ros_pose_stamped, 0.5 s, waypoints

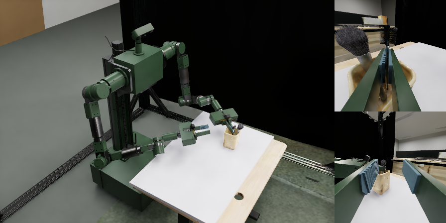R 622 -73 171, 74 65 18, 66 -75 1, 43. L 717 62 125, 82 -55 -18, -56 -83 -1, 4. Base. Head 0 49. Camera 1301 -1374 1285, -49 67 -56, 81 59 0
right_pose: {position: {x: 0.6217, y: -0.0734, z: 0.1705}, orientation: {x: -0.599, y: -0.231, z: -0.718, w: 0.269}}
right_gripper: {position: 0.0434}
left_pose: {position: {x: 0.7167, y: 0.0616, z: 0.1249}, orientation: {x: 0.733, y: -0.227, z: 0.614, w: 0.184}}
left_gripper: {position: 0.0043}
base: {forward: 0.0000, left: 0.0000, turn_left: 0.000}
head: {pan: 0.000, tilt: 0.850}

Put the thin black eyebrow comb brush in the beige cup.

right_pose: {position: {x: 0.6218, y: -0.0733, z: 0.1705}, orientation: {x: -0.598, y: -0.231, z: -0.718, w: 0.269}}
right_gripper: {position: 0.0435}
left_pose: {position: {x: 0.7173, y: 0.0633, z: 0.1207}, orientation: {x: 0.737, y: -0.226, z: 0.611, w: 0.179}}
left_gripper: {position: 0.0154}
head: {pan: 0.000, tilt: 0.847}
